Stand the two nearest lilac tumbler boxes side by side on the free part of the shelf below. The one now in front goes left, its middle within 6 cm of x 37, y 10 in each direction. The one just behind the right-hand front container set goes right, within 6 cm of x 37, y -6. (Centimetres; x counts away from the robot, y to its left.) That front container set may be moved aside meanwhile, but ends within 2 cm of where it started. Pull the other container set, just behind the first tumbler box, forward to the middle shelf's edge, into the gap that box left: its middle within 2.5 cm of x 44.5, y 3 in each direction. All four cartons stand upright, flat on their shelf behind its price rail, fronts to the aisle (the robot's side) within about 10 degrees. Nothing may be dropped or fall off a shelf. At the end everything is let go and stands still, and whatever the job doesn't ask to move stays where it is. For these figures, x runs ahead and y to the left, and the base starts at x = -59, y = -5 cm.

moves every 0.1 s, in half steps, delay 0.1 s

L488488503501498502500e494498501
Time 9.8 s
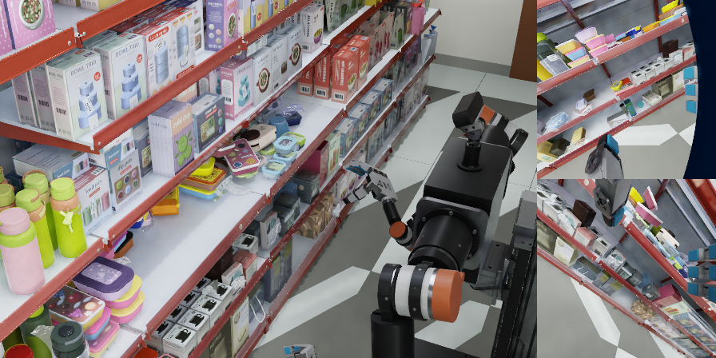C532 R579886846432571517471495404141e670857800 L505914626408538513517507598145e576864576 E500530

L456456510503496505500e471494500
L418412519508492512500e444488502
L389368526512488516500e422478504
L377330530516488519500e403466501
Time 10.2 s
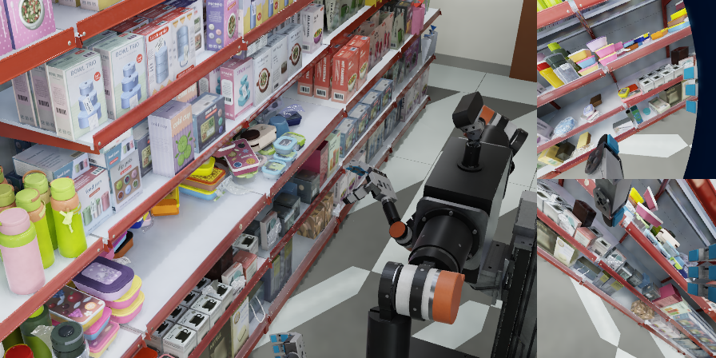C532 R578886846432571517471496404141e670857800 L492900629406532509511504599145e568861576 E500530

L378294531517488523500e392452500
L390266530522488523500e387440500
L415252522524492522500e388426498
L443250516524494522500e395416494
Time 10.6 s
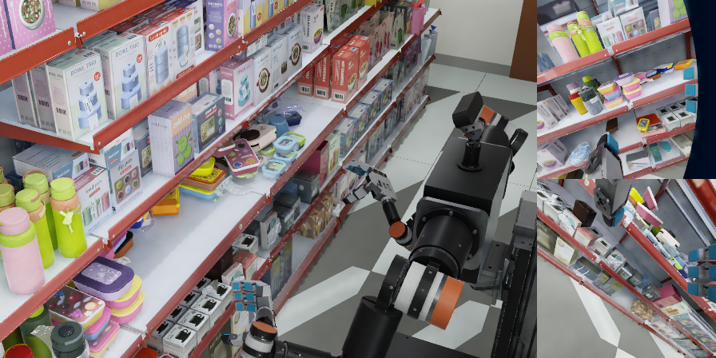C532 R578886846432571517471495404141e670857800 L468854635402517503501489599145e546850576 E500530

L471260509522496518500e409412490
L496280502518500516500e420408489
L512310497517500516500e439416487
L522348494515500513500e456430487
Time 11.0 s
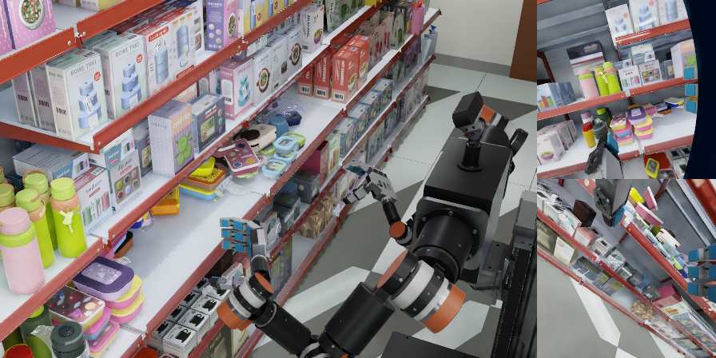C532 R579886846432571517471495404141e670857800 L463804637400505503501473596145e527832574 E500530

L523392493510502506500e469446490
L514440496504502505500e481466493
L504478500e495488498
L503496501
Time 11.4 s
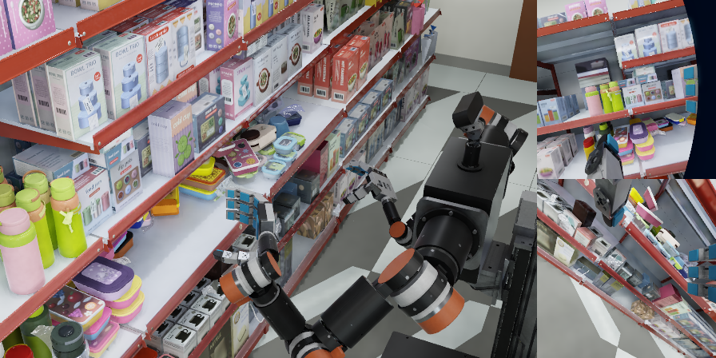C532 R579886846432571517471495404141e670857800 L467785636400500504504468595145e521822572 E500530

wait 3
B503496498
B507493496
B510490494
B513487493
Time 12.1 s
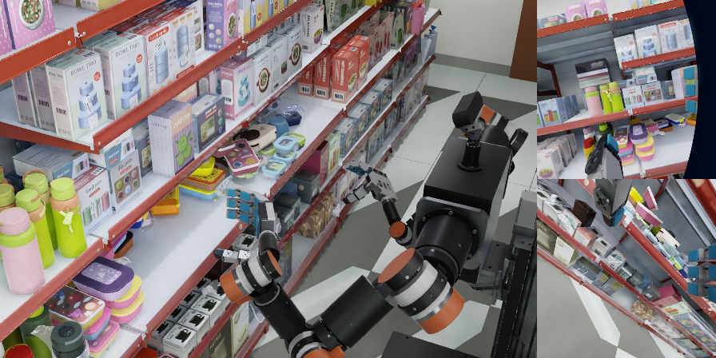C532 R579886847432571517471495404141e670857801 L467784637400500504504468595145e520822573 E500530

B515485492
B516485492
B516485492
B516485492
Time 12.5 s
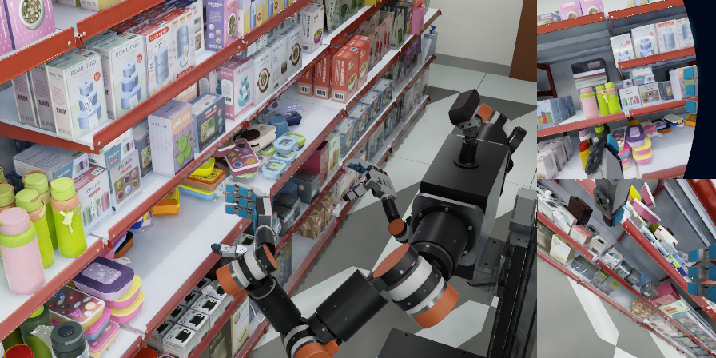C532 R579886852432571518470495405141e670857805 L465784643400500505505468594145e518822578 E500530

B516485492
B516485492
B516485492
B515485492
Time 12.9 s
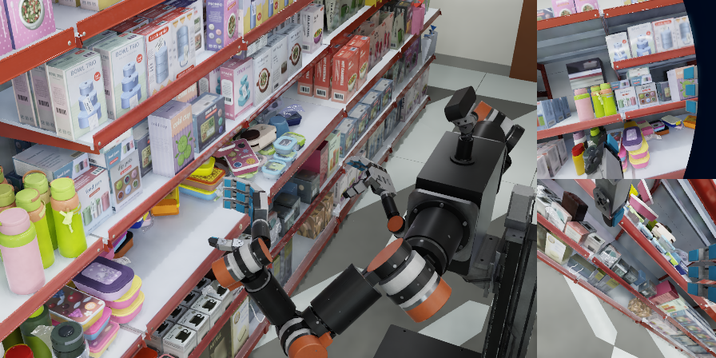C532 R580886857432571519469495405141e670857809 L463784650400500506506468594145e515822585 E500530

B515484492
B515484492
B516485492
B516485492
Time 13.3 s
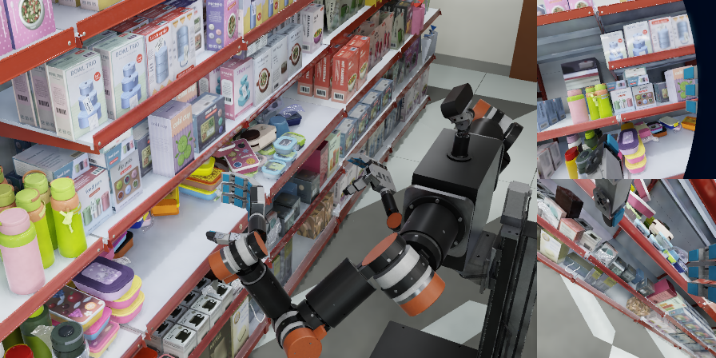C532 R581886863433571520467495406141e670857813 L461784657400500508507468594145e512822591 E500530

B516485491
B516485491
B516485492
B516485491
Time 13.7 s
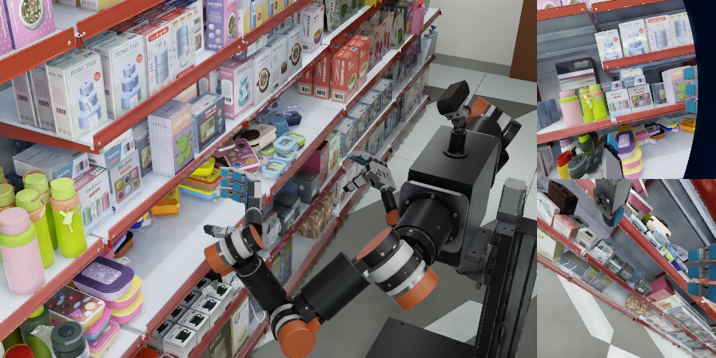C532 R581886868433571521466495406141e670857818 L459784664400500509509468594145e509822598 E500530

B516485492
B516485492
B515485492
B515485492
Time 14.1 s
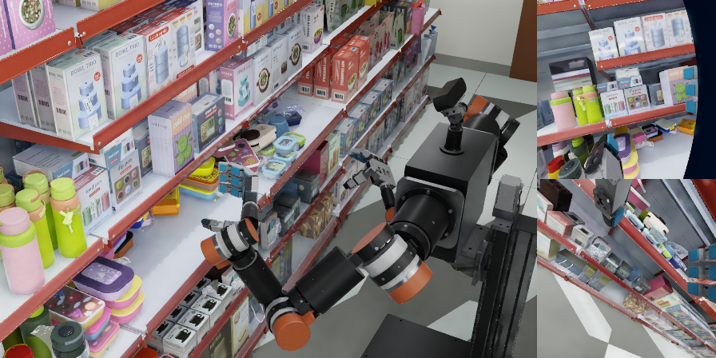C532 R582886874433571522465495406141e671857822 L457784672401500510510468594145e506822604 E500530

B515485492
B516485492
B516485492
B516485492
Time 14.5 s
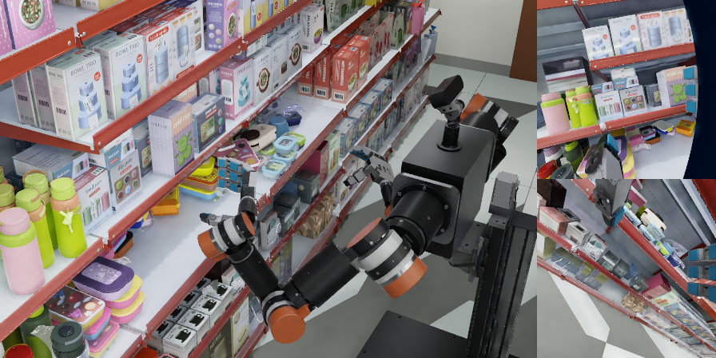C532 R583886879433571523464495407141e671857826 L456784679401500512511468594145e504822611 E500530

B516485492
B516485491
B516485491
B516485492
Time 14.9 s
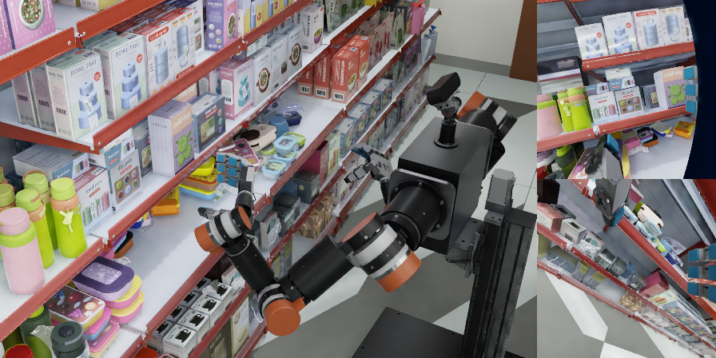C532 R584886885434571524462495407141e671857831 L454784686401500513512468594145e501822617 E500530

B516485492
B516485492
B516485492
B516485492
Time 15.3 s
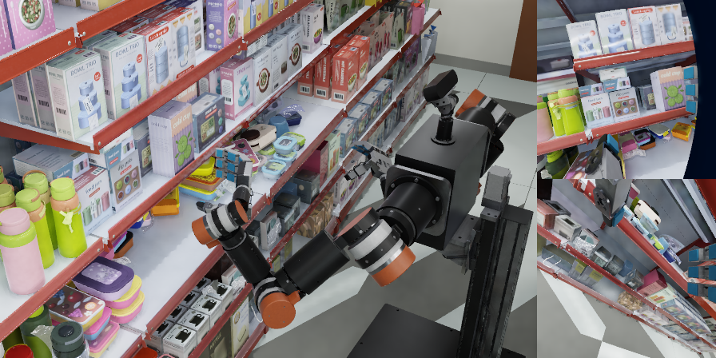C532 R586886890434571524461495408141e672857835 L452784693401500514514468594145e499822624 E500530

B515485492
B515485492
B515485492
B516485492
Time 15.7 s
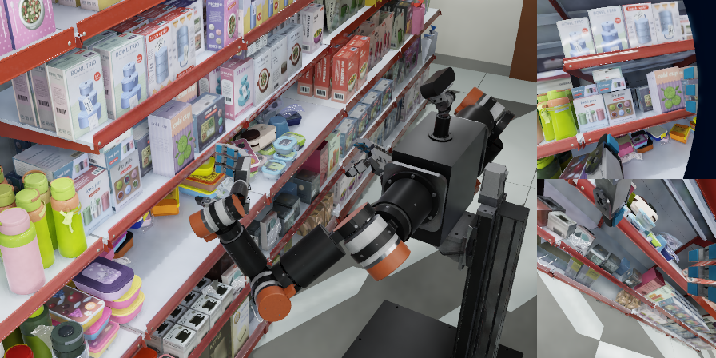C532 R587886896434571525460495409141e672857839 L451784700401500516515468593145e496822631 E500530

B516485492
B516485492
B516485492
B516485491
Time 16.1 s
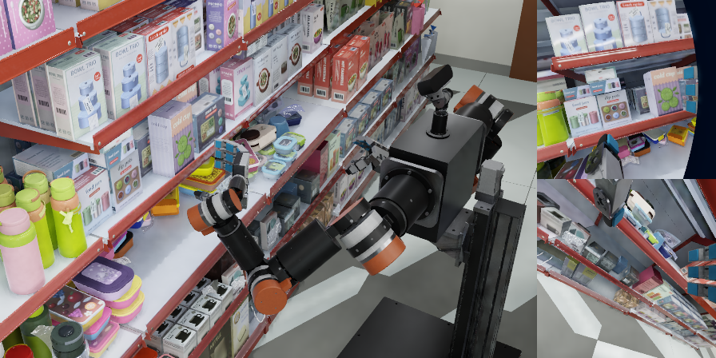C532 R588886901435571526459495409141e673857844 L450784708401500517516468593145e494822637 E500530

B516485492
B516485492
B516485492
B516485492
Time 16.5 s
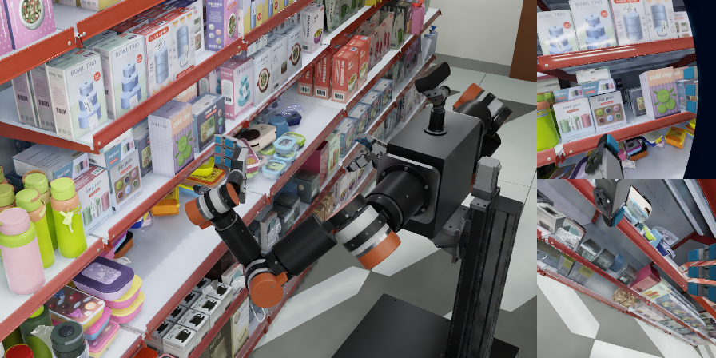C532 R589886907435571527457495410141e673857848 L449784715402500518517468593145e492822644 E500530

B516485492
B516485492
B516485491
B516485492
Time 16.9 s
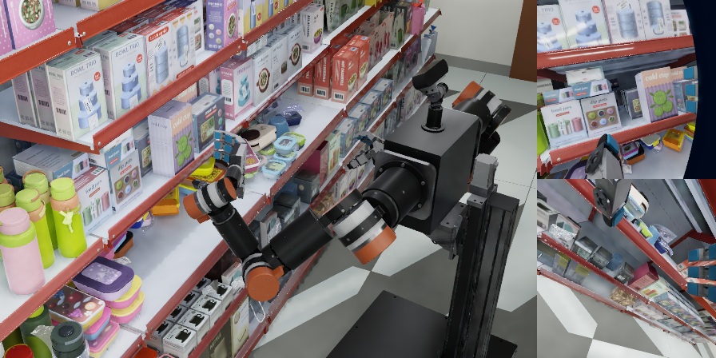C532 R591886912435571528456495410141e674857852 L448784722402500520519468593145e490822651 E500530

B516485492
B516485491
B516485491
B516485492
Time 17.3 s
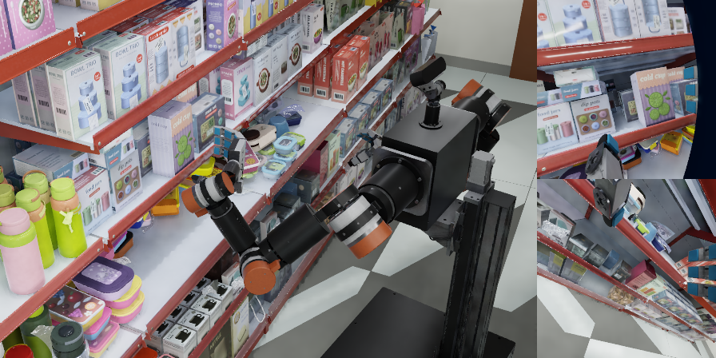C532 R592886918436571529455495411141e675857857 L447784730402500521520468592145e488822658 E500530

B516485492
B516485492
B516485492
B516486492
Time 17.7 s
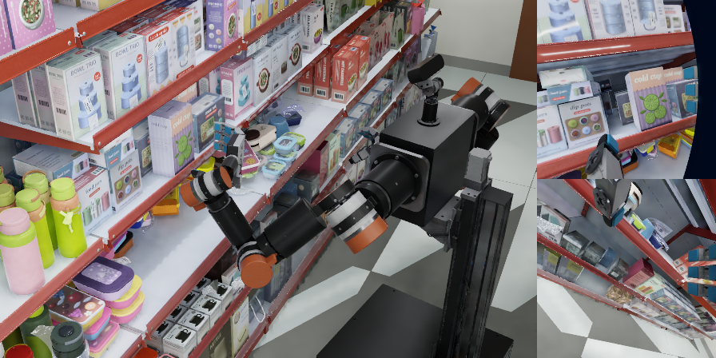C532 R594886923436571530454495411141e676857861 L446784737403500522521468592145e486822664 E500530

B515486492
B515486492
B515485492
B516485492
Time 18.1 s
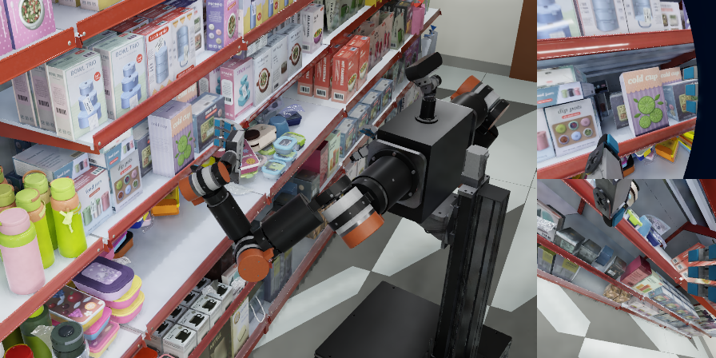C532 R596886928437571530453495412141e676857865 L445784744403500524522468592145e484822671 E500530

B516485491
B513489494
B509492495
B506495497
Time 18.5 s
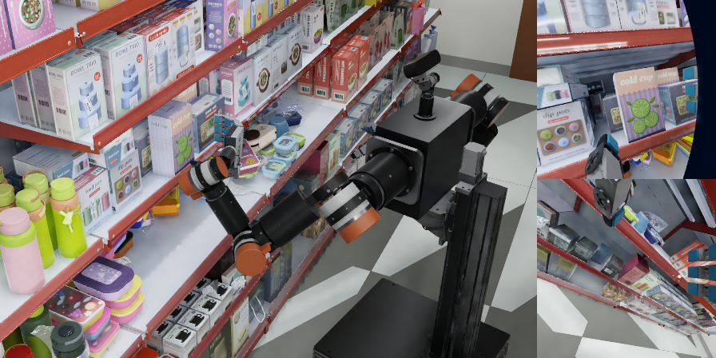C532 R597886933437571531452495413141e677857869 L444784751403500525524468592145e483822677 E500530

hold
hold
hold
hold
E650500
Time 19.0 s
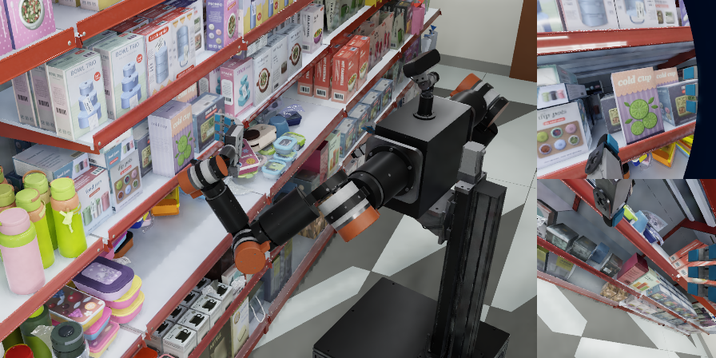C532 R598886934437571531451495413141e677857870 L444784753403500525524468592145e482822679 E504530

E650500
E604500
E534500
hold
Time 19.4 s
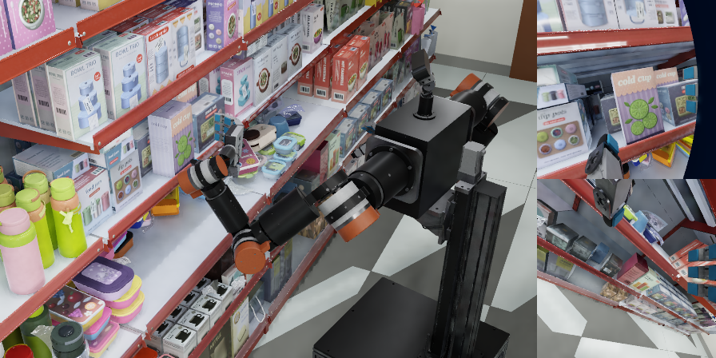C532 R598886934437571531451495413141e677857870 L444784753403500525524468592145e482822679 E529530

hold
hold
L491500507500498500500
L482500517500496500500
L480500519500494502500
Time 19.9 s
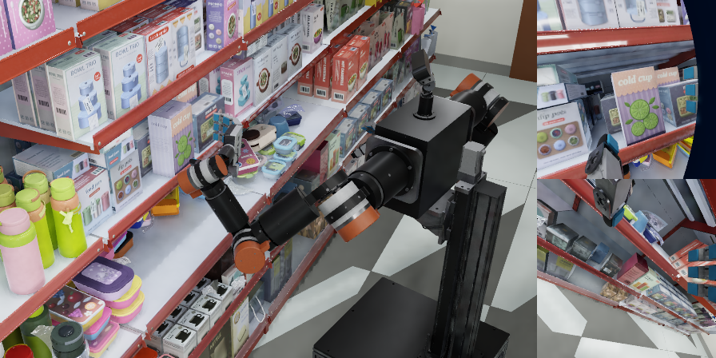C532 R598886934437571531451495413141e677857870 L443784754403500524523468592145e482821680 E530530

L480500517
L480502517500496500500
L480500517
L480500517500496500500
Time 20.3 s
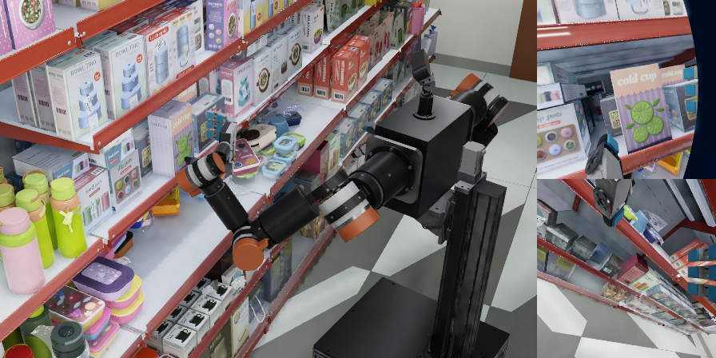C532 R598886934437571531451495413141e677857870 L438784758402499520520468593145e483821682 E530530

L480500517
L482500515502498502500
L480500513
L475502511
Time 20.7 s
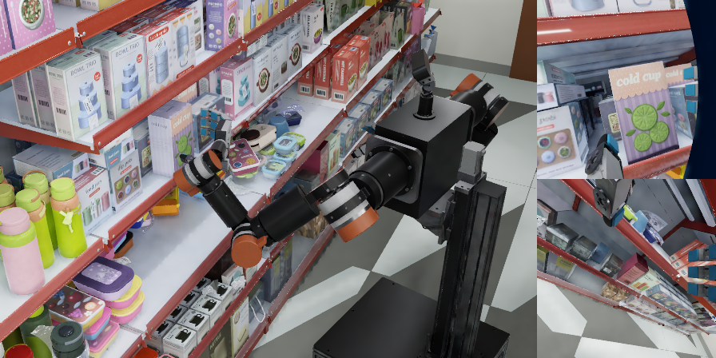C532 R598886934437571531451495413141e677857870 L433784761402498518518467593145e483820684 E530530

L475500511
L477500511
L475500511
L475500511
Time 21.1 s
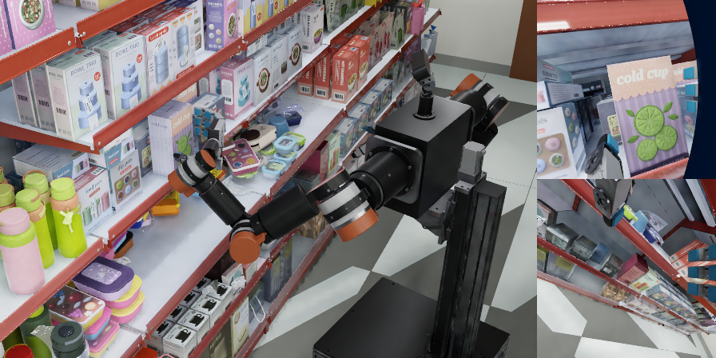C532 R598886934437571531451495413141e677857870 L428785764402498518518467593145e482818686 E530530

L477500511
L477500509
L475500509
L475500511
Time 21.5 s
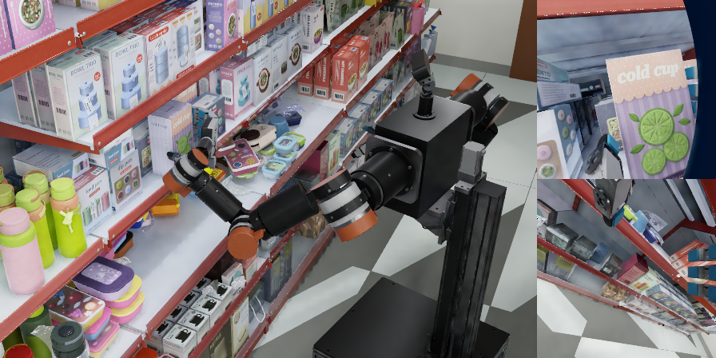C532 R598886934437571531451495413141e677857870 L422785766402498518518467593145e481815688 E530530

L477500511
L477500509
L487498506
L489498506
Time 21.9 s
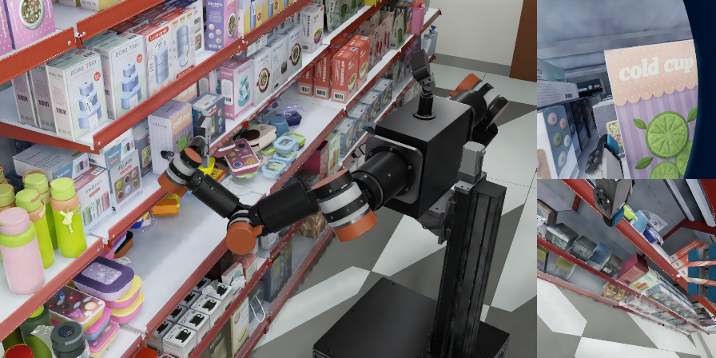C532 R598886934437571532451495413141e677857870 L417785768402498518518467593145e480811690 E530530

L483500506
L483500506
L491500505500498500462
L498500502500498500462
